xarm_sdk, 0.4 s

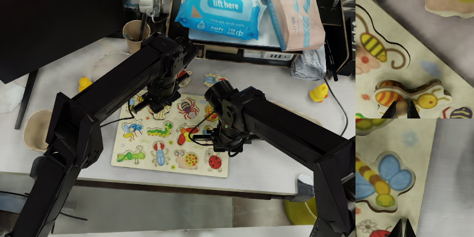R 283 -130 19, -1 0 -100, 4 -100 0, 0. L 392 39 29, -2 7 -100, 64 -76 -7, 11. Camera -3 -2 850, 40 -1 -91, 3 -100 2
right.set_servo_cartesian([283.2, -129.8, 19.2, -179.8, 0.3, 2.0])
right.set_gripper_position(0)
left.set_servo_cartesian([392.3, 39.4, 28.7, -176.2, -1.8, 39.9])
left.set_gripper_position(110)

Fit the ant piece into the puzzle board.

right.set_servo_cartesian([276.4, -133.6, 9.2, -181.1, 2.0, 2.0])
left.set_servo_cartesian([395.3, 42.2, 28.8, -176.0, -3.2, 40.2])
left.set_gripper_position(0)
